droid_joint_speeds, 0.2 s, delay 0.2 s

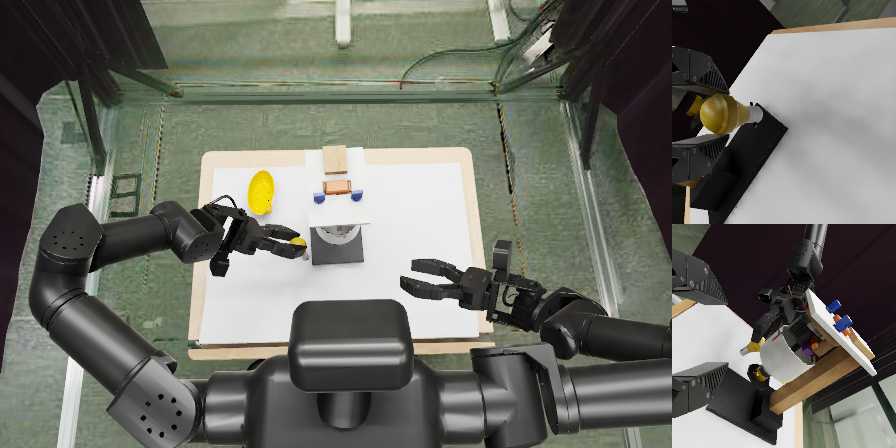R joints -1 -102 61 -134 -84 -22 27, 270 -155 251, 33 88 -35, 65 -48 -60, 67. L joints -98 52 -137 -102 -89 -7 25, 384 94 123, 2 -80 -60, 81 37 -46, 46. Camera 3 16 1334, 34 -1 -94, -2 -100 1

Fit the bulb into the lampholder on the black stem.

[-0.02, 0.44, -0.07, 0.02, 0.05, 0.19, -0.31, 0.38, 0.16, 0.02, 0.09, 0.02, 0.59, -0.09, 0.12, 0.71]
